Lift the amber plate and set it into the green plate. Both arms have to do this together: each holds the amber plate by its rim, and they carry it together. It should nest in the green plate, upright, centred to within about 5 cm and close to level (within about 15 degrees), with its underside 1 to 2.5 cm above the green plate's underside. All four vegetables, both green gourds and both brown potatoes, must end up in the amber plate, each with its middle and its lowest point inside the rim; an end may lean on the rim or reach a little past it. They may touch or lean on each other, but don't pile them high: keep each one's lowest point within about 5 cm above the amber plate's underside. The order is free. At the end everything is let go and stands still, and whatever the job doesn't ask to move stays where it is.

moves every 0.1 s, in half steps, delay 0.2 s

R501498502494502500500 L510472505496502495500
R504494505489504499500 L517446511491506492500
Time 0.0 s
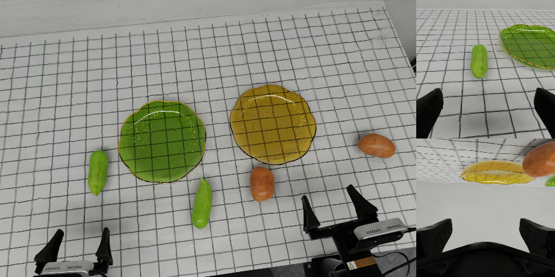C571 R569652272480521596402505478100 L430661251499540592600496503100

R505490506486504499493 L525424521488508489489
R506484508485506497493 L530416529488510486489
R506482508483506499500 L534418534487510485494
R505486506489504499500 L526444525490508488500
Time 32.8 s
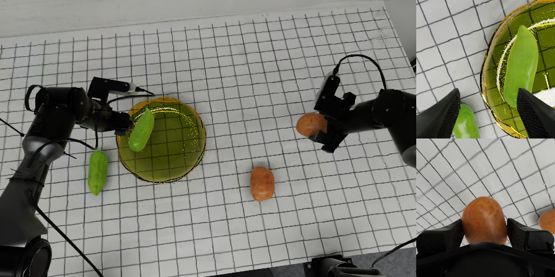C571 R569657314480595523457513410062 L439662316504598521598500481062

R440502522 L434476493501482502500
R439502518499496498490 L437478490501484502505
R430502517499496498490 L436476489501482502505
R420502520500496500490 L429476484500480500500
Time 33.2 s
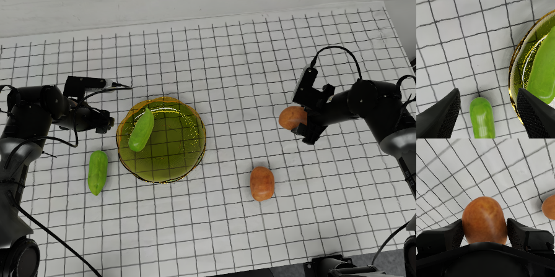C571 R558657318479595522460512409062 L427660315502598522600500491064

R438504513 L443478485498484501500
R437504509498496501490 L468482490498492501500
R428504508500496500490 L490484495
R417502510500496500490 L500486497
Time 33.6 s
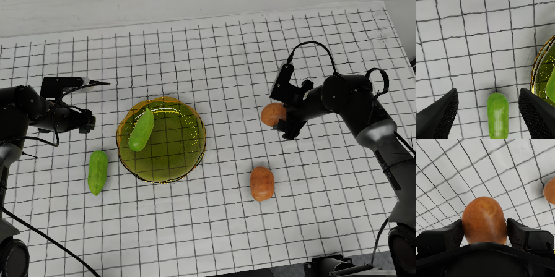C571 R547657320478595522463512408062 L418658314500598521600500500066

R436502505 L502488496
R436504502498496501490 L502486496
R431504498498496501490 L500488497
R419506498501496502490 L500490500
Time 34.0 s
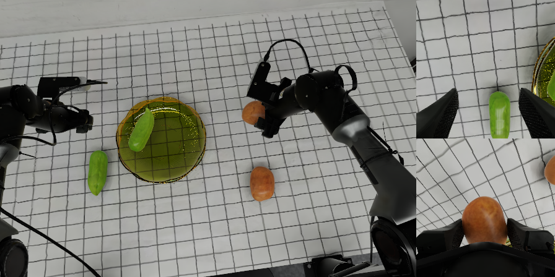C571 R534657322477595521466512407062 L417658314500598521600500500066

R435504495 L500496500
R434504493501496502490
R427504494501496502490
R418504493501496502490
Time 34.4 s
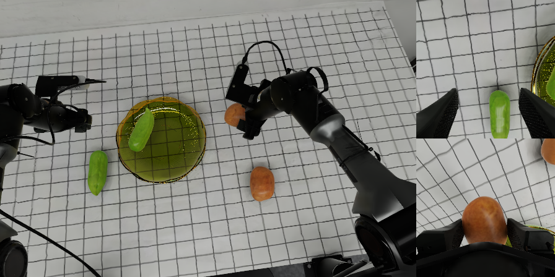C571 R523658320476595520468512406062 L417656314500598521600500500066

R435504492
R436504486501496502490
R429506481
R422506479500496503490
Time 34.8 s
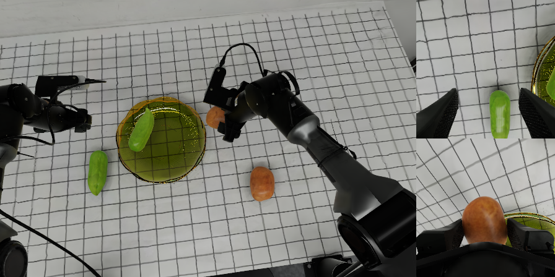C571 R512659319475595520470512405062 L417656314499598521600500501066

R438506482
R439506478500496503490
R433506473
R423506471501496502490
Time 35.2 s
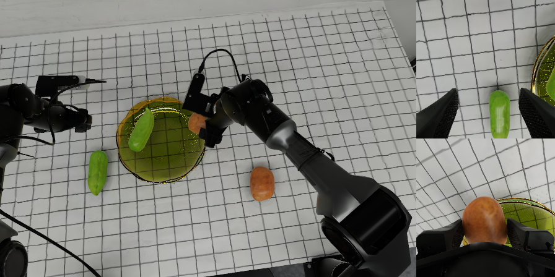C571 R500660316473594519473512404062 L417656314500598521600500500066

R440504475
R440506469500496503490
R436506465500496503490
R428506461
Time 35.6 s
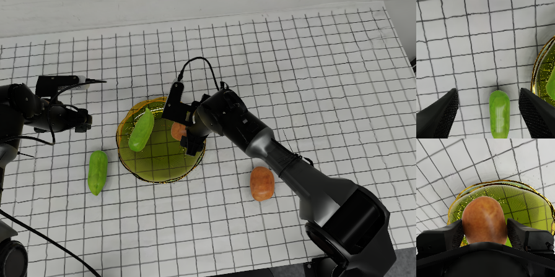C571 R489661311472594519475512404062 L417656314500598521600500500066

R444506471
R445506466500496503490
R440508459
R433508455500496503490
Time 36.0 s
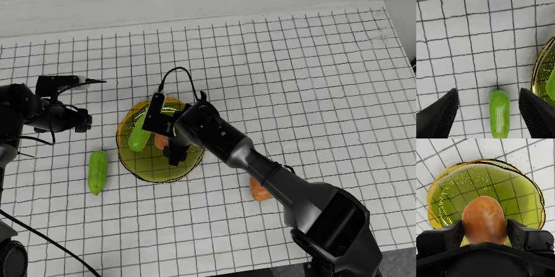C571 R479662306471594518477511403062 L417656314500598521600500500066

R449506465
R457522468
R467534476501498502490
R470540483
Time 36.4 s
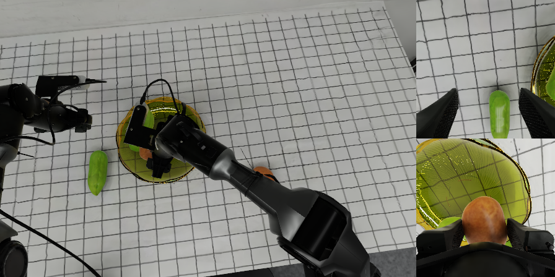C571 R469664298469594516479510403062 L417656314500598521600500500066

R471536485
R479524491
R487522498
R493522501
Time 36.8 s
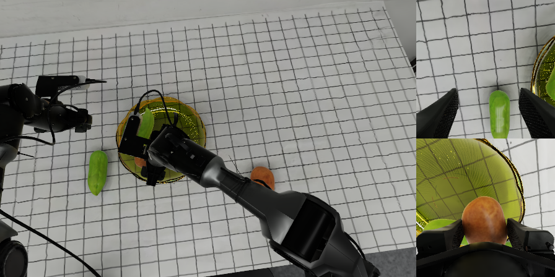C571 R466670296470594516479510403062 L417656314500598521600500500066

R494524502
R497526503
R495524504
R495522504
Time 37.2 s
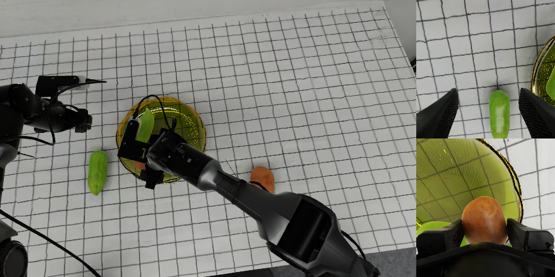C571 R466673295469594516479510403062 L417656313500598521600500500066

R495520504
R497516503
R497510503
R497506503
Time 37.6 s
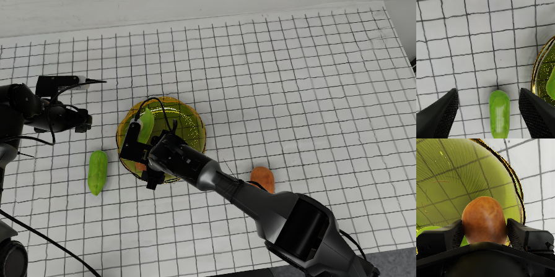C571 R466676295470594517479510403062 L417656313500598521600500500066

R496504501
R497504503
R497504503
R497502503
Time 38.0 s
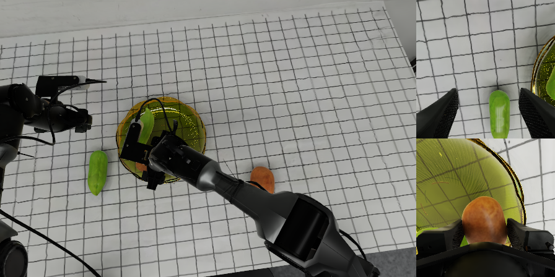C571 R466676295469594517479510403061 L417656313500598521600500500066

hold
hold
hold
hold
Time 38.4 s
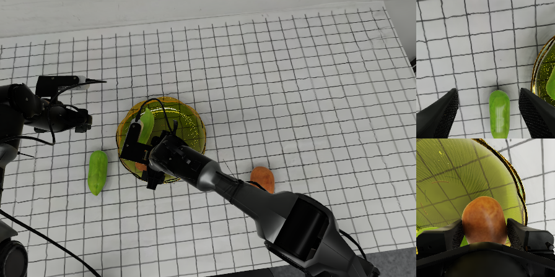C571 R465676296469593518479511403061 L417656313500598521600500500066

hold
R500502500498498501514
R500502500498498501514
R499500498498498501511
hold
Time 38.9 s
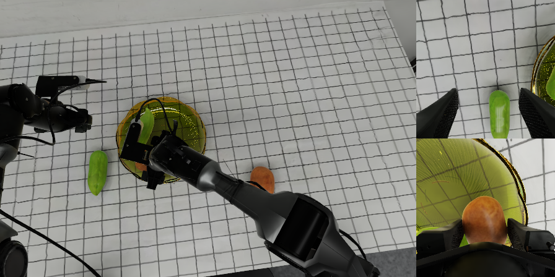C571 R465676296469593518479511403068 L417656313500598521600500500066

hold
hold
L509512474500496500509
L516524447500492500509
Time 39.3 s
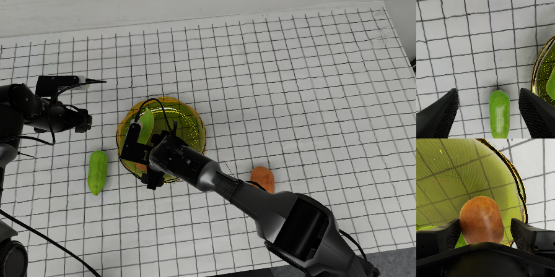C571 R465676296468593517480511403074 L417656313500598521600500500066

L515522453502494499505
R504488499 L515528453503494500507
R507474496 L516534450504494502507
R510464497 L519542439503494500500
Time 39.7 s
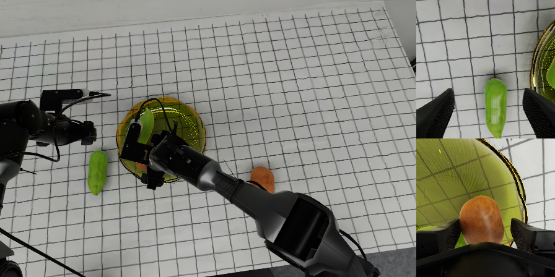C571 R465676296468593517480511403074 L420660305499598520600500504078

R509466495 L512530458
R512448495502502499506 L510532460
R516432494500502500506 L512538456
R520418493 L516546447
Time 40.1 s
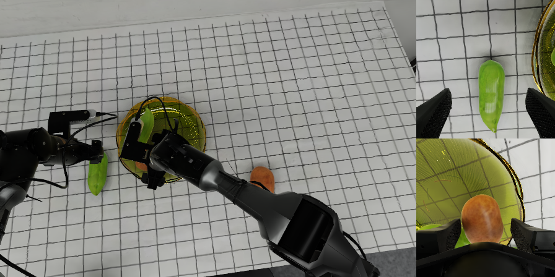C571 R466673295468593517480510403076 L422666295499598520600500506081

R543426501500518500500 L510532465
R566440507499532498500 L504514489
R556464508497528497500 L500502503
R566484510497532497506 L500498506
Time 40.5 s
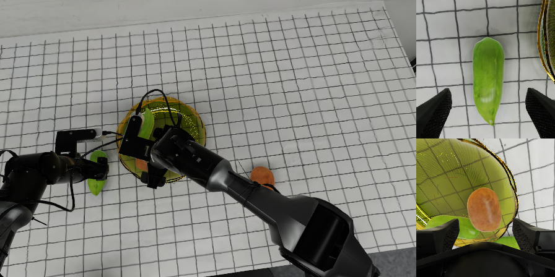C571 R470661294468593518473510404079 L424672288498598520600500506081

R576494509497536497506 L500500506
R590498510496544498505
R591494515498548501500
R591494512501548502500
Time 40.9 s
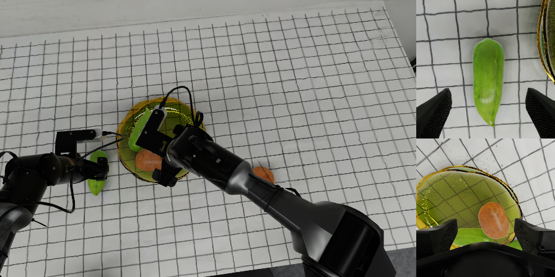C571 R481660295473594520458508409085 L424671288498598521600500506081

R590496508501548502500
R562496505503532503500
R561496504503532503505
R569498502503534503505
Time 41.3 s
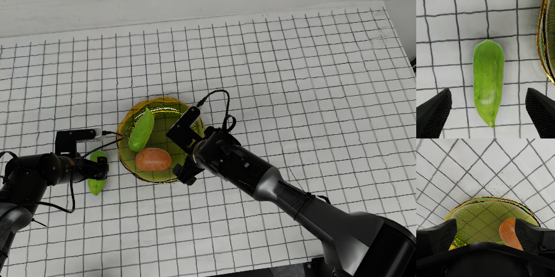C571 R497661295480595525434506425086 L424671289498598522600501506081

R558498501503530503500
R564500498504532502500
R570504496504534502500
R560502496504528502500
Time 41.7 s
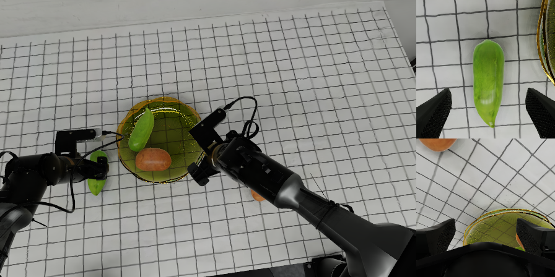C571 R506661294484595528423505436090 L424671289498598522600500506081

R566504494503530503505
R570506490504532505505
R562506490504530505500
R563508488504530505500
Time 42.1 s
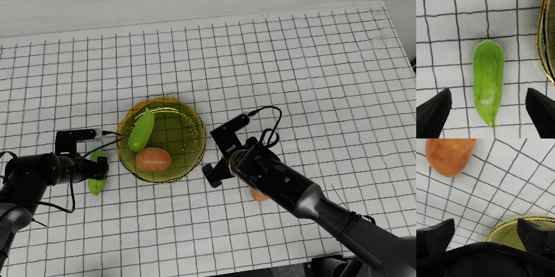C571 R518663292488595530413504451094 L424671289498598522600500506081

R561508488505528503500
R559508487505528503500
R542504494504520502500
R535504494504516502506
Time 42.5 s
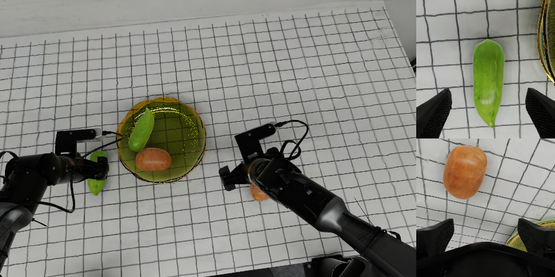C571 R528665288492594532406503466095 L424671289498598522600500506081

R530502495504512502506
R529504494504512502500
R525502495504512502500
R521502498504510502500
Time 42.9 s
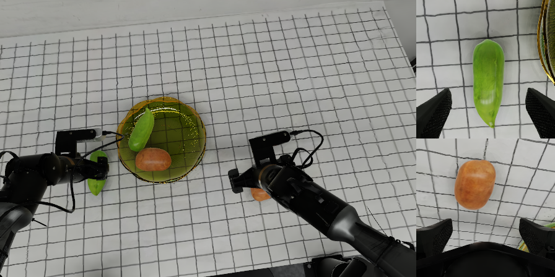C571 R533667287493594533403502474099 L424671289498598522600500506081

R520500499503508500500
R520500499503508500500
R519500497503508500500
R517500499503506500500
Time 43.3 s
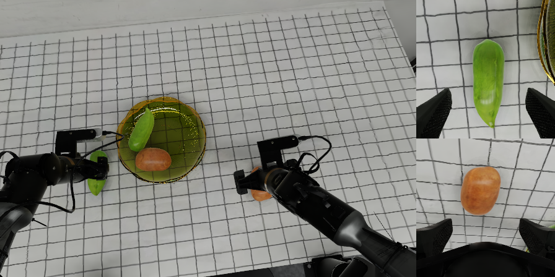C571 R536667285494594533402501479099 L424671289498598522600500506081

R511498501
R508496504
R505496503
R504496505
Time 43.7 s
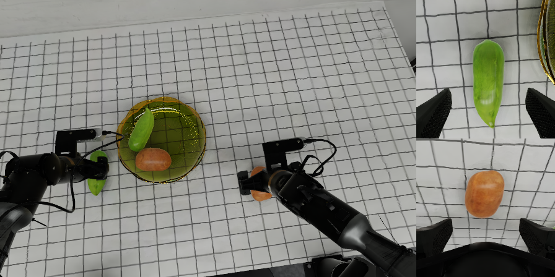C571 R537668285495594533402501482099 L424671289498598522600500506081

R503496503
R503496503
R503498503
hold
hold
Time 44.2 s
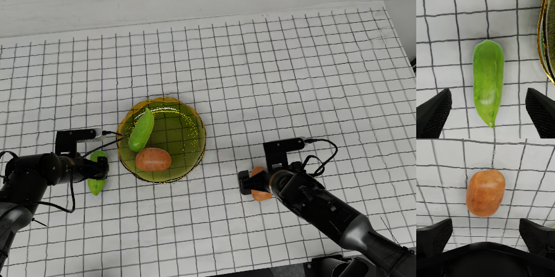C571 R538667285495594535402501482099 L424671289498598522600500506081

hold
hold
R503510479500504500500 L500516500
R505520459500506500500 L500532503
R506544461500508500500 L500548503
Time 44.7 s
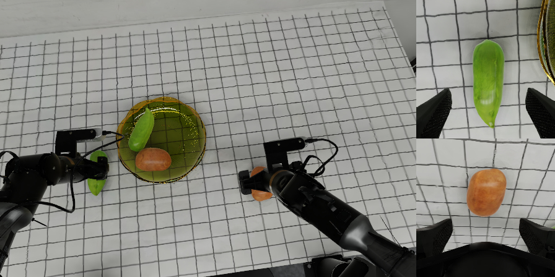C571 R538668285495594535401501483099 L424672289498597522600501506081

R502562472502506499500 L500560500500502500500
R498564491 L502556499
R497560503 L502548499
R495548507 L502536499
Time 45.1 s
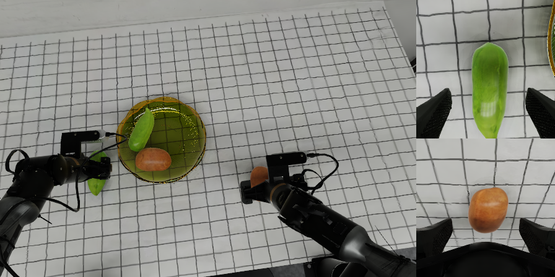C571 R540676279497593536401502487099 L424679290498597523600501506081

R495540507 L503530497
R497526503498500501460 L503520495497502500460
R500516500497500500460 L504514492497502500460
R502508499497500500460 L504508492497502500460
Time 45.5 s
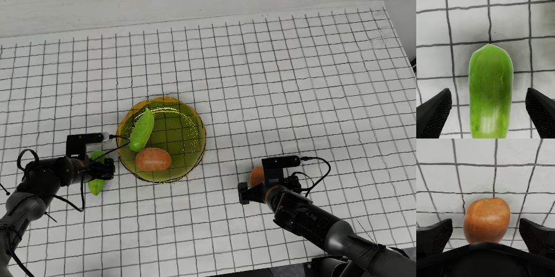C571 R539681280496593537401502487092 L424683291498597524600501506074

R504508499497500497468 L501506492497502500469
R503506497497500497471 L502506490497502500477
R503506497497500497471 L502506490497502500480
R503506497499500498471 L501506492497500500480
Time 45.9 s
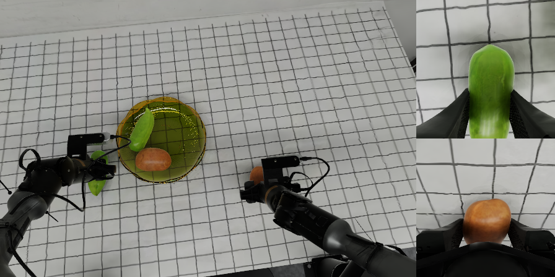C571 R538682281496593537401501487063 L424684291498597524600501505037

R502504499 L502506493497500500481
R503488500 L502488496
R503472503500502497490 L502472496
R503448503 L502448496
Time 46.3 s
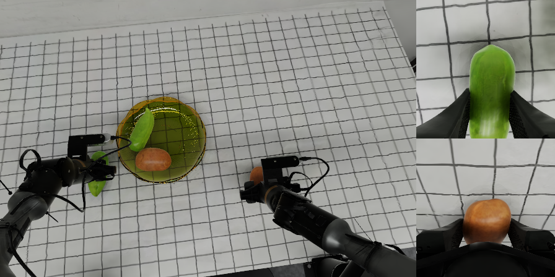C571 R539682281496593537401501486063 L424684291498597523600501505037

R501424502 L500424497
R500418497 L498414501
R501422492500500503490 L497416500
R501448492 L496442501
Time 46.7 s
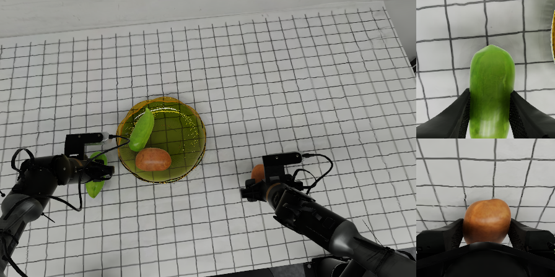C571 R539674281497593537401502487063 L425677289499598521600500504037

R499470493 L496464501
R499484496 L494478502
R497486500 L493482504
R497486500 L494482505
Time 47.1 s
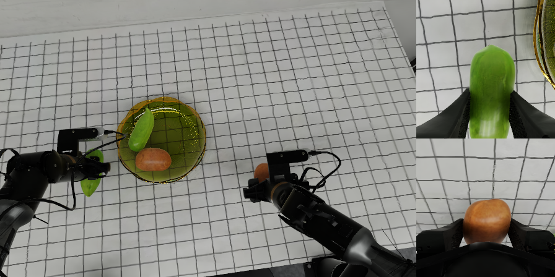C571 R539669280497593535401502486063 L425672289499598520600500504037

R496486501 L494482505
R496490501 L494486505
R498494501 L495490504
L498496501
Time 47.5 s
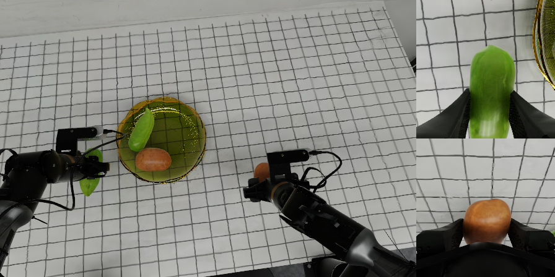C571 R539668280496593536401501487063 L425670289499598521600501504037

hold
hold
hold
L521488516500508500490
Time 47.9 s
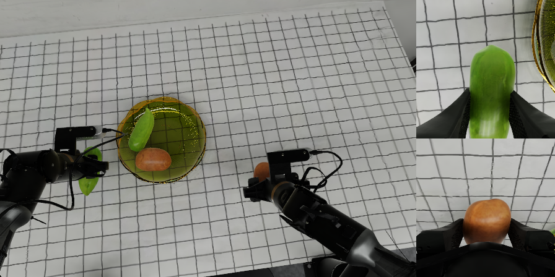C571 R539667280496593536401501487063 L425669290498598522600501505036

L541474533500514500490
L540476532499514498490
L548484535499518498490
L556490539496520498490
L568488547496524501490
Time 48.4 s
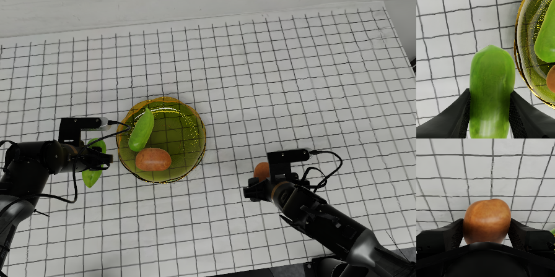C571 R539667280496593536401501487063 L429664295499597524600501499036

L574492550496526501490
L575498552497528500490
L574504550496528501490
L575512549496528501490
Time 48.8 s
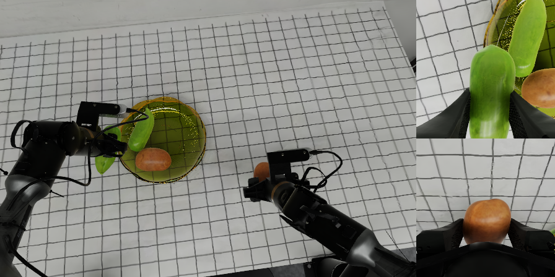C571 R539667280496593536401501487063 L441661304503597524599501486036

L577516548496528501490
L578520546497528500490
L580524542497528500490
L585526538496528498490
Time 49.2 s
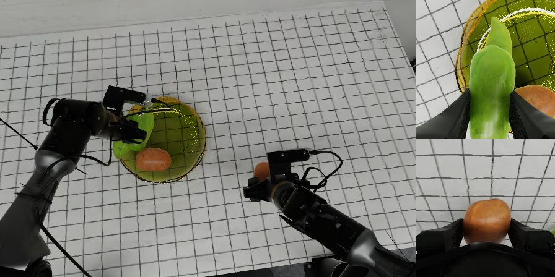C571 R539667280496593536401501487063 L451662312505597523596501473036

L587528534496528498490
L561522519496518498490
L546536511496514498490
L535548507497510500490
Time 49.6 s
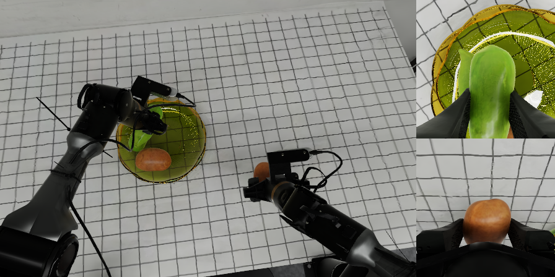C571 R539667280496593536401501487063 L464665319508597521591501459036

L533554508497510500490
L532550510500510497490
L525536508500508497490
L518532506
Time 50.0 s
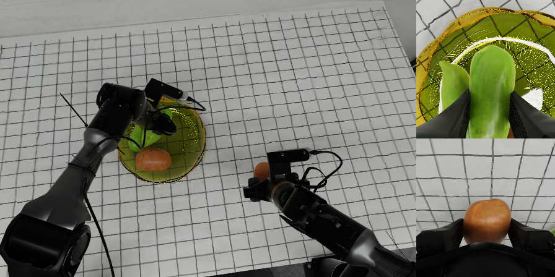C571 R539667280496593536401501487063 L467671320508598519589501455036

L513532502
L511534501
L512534498
L510534497
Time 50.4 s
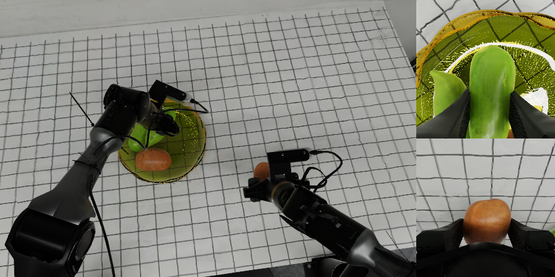C571 R539667280496593536401501487063 L468674321509598520589501454036

L510534497
L512534498
L512528498
L510522497
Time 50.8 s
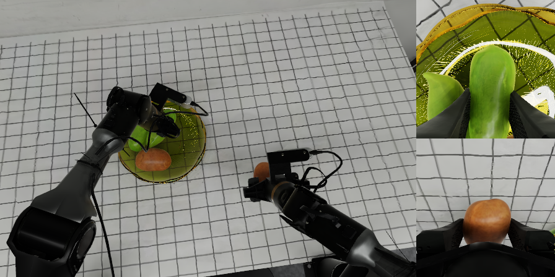C571 R539667280496593536401501487063 L468677321509598520589501454036

L509518495
L509518495
L510518497
L510518497
L507514496
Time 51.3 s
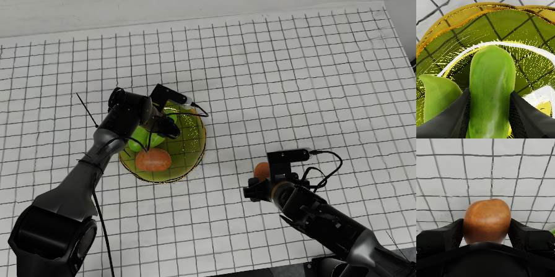C571 R539667280496593536401501487063 L469678321509598520589501454036

L505508496
L502504499
L502504499
hold
